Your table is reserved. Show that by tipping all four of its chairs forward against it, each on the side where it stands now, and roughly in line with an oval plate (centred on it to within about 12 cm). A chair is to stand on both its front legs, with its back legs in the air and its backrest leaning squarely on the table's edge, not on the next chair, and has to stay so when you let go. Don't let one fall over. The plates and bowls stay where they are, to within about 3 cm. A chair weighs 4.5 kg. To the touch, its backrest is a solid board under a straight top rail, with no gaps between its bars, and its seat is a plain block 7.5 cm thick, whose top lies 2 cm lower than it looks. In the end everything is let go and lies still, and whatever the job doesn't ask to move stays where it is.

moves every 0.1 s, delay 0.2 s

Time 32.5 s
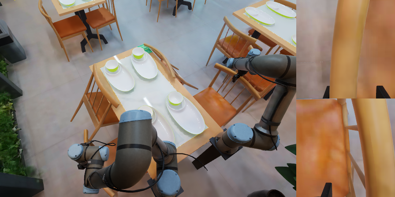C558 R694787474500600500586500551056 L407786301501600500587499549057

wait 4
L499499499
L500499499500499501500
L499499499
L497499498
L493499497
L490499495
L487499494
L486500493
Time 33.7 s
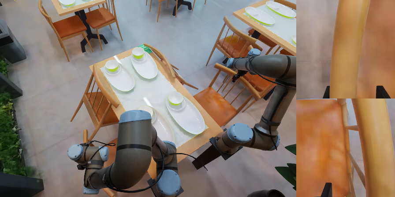C558 R694787474500600500586500551056 L406786300500600500587500550057

L485500493
L485500492
L500500500
L500500500
L504499502
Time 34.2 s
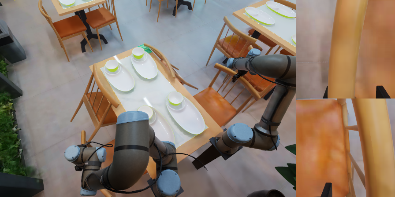C558 R694787474500600500586500551056 L403787298501600500587500550057

L504500503
L504499503
L504499503
L502499502
L501499501
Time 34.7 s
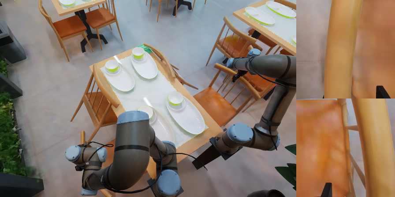C558 R694787474500600500586500551056 L404786299500600500587500550057

hold
L499500500
L497500498500499499500
L495500498
L495500497
L494500497
L492500496
L488499494
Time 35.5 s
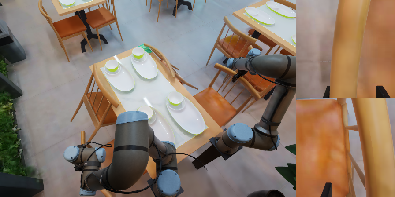C558 R694787474500600500586500551056 L403786299501600500586499551057

L487499494
L487499493
L487500494
L487500493
L487500494
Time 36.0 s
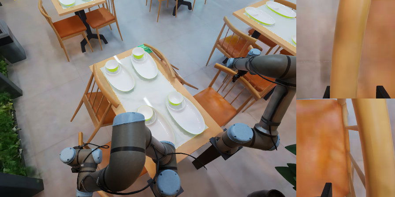C558 R694787474500600500586500551056 L398786296501600500586499551057

L487499493
L487499494
L486499493
L487500493
L487499493
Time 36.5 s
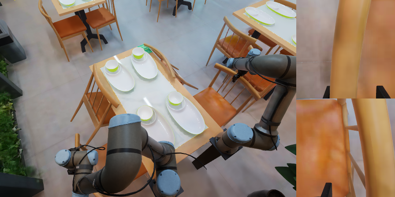C558 R694787474500600500586500551056 L393786294501600500586499551057

L487500493
L487499494
L486500494
L487499494
L486500493
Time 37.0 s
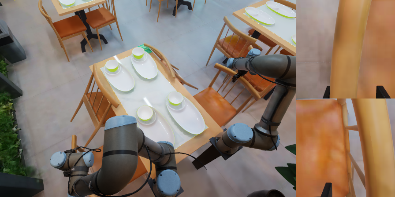C558 R694787474500600500586500551056 L388787291501600500586499551057

L487499493
L487499493
L487499493
L487500494
L487500493
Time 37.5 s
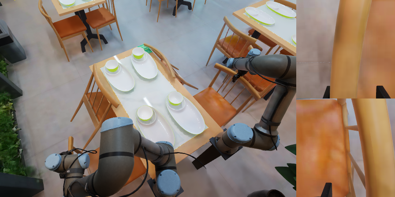C558 R694787474500600500586500551056 L383786289501600500586499551057

L487500494
L487499493
L487499494
L487499493
L487500493
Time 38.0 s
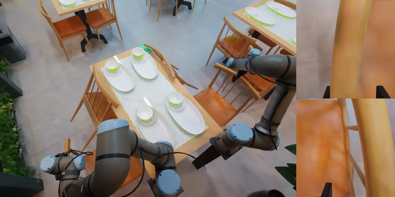C558 R694787474500600500586500551056 L377787286501600500586499551057

L486500493
L487500493
L488499494
L489499494
L492500496
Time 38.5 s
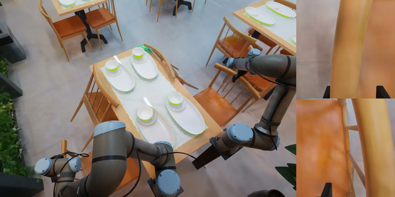C558 R694787474500600500586500551056 L372787284501600500586499551057

L492500496
L496500498
L497499498
hold
hold
